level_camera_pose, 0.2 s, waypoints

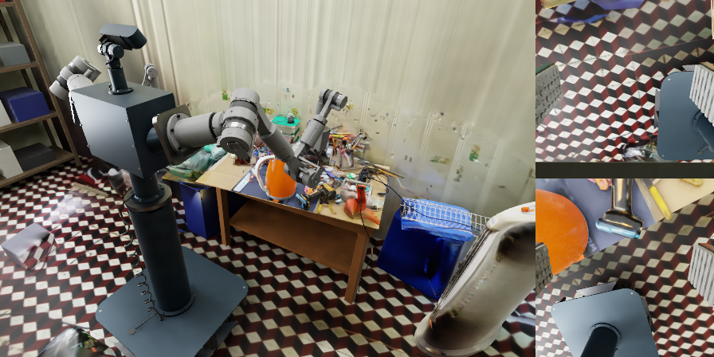R 186 663 1144, -6 99 15, 61 15 -78, 81. L -546 666 1494, 2 100 2, 82 0 -58, 81. Camera 910, 0 54 84, 100 0 0
R546666536494599515561515422081 L363666623502600502582500442081

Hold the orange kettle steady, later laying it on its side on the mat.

R541664548488596525538528412081
